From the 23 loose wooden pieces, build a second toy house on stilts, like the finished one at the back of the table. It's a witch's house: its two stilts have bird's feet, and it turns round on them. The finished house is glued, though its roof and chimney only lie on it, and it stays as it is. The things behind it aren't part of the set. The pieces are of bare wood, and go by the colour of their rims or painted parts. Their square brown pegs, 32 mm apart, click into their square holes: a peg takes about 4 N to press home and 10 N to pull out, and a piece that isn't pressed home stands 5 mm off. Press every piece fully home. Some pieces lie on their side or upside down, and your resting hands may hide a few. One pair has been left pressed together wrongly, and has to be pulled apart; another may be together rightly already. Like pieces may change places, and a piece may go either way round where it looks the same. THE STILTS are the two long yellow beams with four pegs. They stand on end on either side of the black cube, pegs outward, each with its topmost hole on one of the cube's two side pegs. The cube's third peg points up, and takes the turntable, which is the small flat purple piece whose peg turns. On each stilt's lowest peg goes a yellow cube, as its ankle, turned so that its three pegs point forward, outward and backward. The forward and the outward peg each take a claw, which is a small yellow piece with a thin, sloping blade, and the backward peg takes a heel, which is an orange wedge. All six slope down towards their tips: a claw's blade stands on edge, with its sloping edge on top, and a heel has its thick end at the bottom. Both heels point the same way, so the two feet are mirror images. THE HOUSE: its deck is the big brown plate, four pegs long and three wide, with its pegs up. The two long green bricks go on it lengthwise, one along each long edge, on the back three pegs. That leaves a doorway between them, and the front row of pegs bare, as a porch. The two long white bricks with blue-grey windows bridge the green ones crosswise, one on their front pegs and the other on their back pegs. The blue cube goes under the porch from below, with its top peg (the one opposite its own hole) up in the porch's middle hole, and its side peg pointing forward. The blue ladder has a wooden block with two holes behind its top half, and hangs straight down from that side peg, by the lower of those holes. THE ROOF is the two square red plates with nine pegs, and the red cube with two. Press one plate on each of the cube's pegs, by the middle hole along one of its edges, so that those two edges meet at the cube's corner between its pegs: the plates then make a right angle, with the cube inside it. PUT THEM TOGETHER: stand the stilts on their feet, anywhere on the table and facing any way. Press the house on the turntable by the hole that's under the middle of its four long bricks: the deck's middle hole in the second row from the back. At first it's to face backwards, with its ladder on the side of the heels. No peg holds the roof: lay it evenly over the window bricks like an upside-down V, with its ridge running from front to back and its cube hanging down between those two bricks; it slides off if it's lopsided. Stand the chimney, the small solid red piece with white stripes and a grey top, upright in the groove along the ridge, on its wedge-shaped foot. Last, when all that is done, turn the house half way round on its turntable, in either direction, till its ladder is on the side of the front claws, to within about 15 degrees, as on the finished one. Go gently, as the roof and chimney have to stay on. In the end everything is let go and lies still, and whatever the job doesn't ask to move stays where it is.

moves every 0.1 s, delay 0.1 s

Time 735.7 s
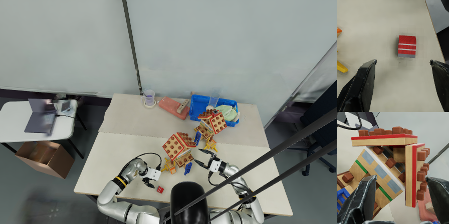C548 R541687354415509551535438570050e600702293 L493733333553583482464503407051e445690302

L498508496498502504500
L499509495498502504500
L499509497499502504500
L499509497499502505500
L499506498499501503500
